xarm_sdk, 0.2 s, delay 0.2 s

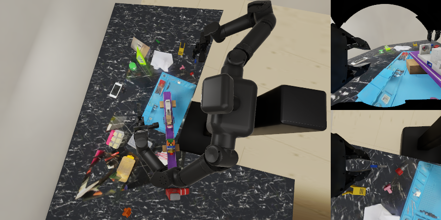R 140 -494 54, 0 -3 -100, 99 12 0, 36. L 490 2 90, 35 -87 -34, -1 36 -93, 54. Camera 245 211 1259, 4 -19 -98, -98 -21 0
right.set_servo_cartesian([139.9, -494.1, 54.1, -180.0, 1.7, 96.8])
right.set_gripper_position(287)
left.set_servo_cartesian([490.0, 2.3, 89.8, -110.2, 7.1, -160.5])
left.set_gripper_position(424)

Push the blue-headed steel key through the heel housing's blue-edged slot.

right.set_servo_cartesian([137.3, -486.7, 31.2, -179.7, 3.3, 95.6])
right.set_gripper_position(285)
left.set_servo_cartesian([490.0, 2.3, 89.5, -110.2, 7.0, -160.4])
